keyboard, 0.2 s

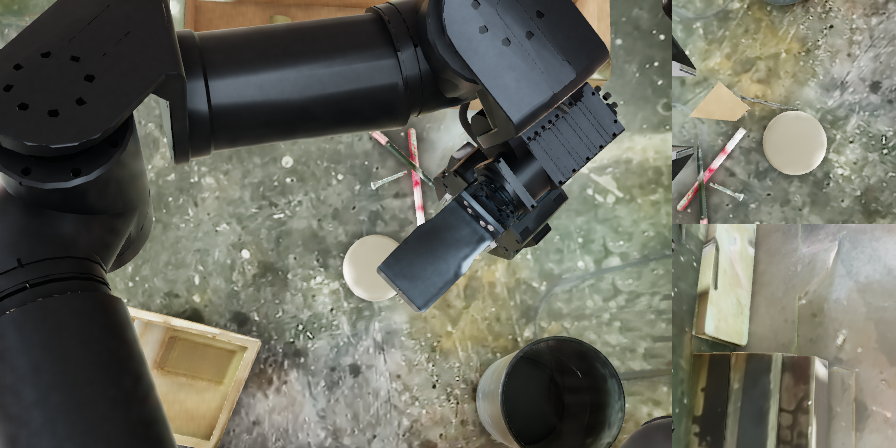R 415 729 414, -16 28 95, 99 2 16, 107. L 182 765 166, 0 100 1, -68 -1 74, 52. Camera 842, 7 98 20, 100 -7 0

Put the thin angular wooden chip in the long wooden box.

L> d2 f24 s3 e3
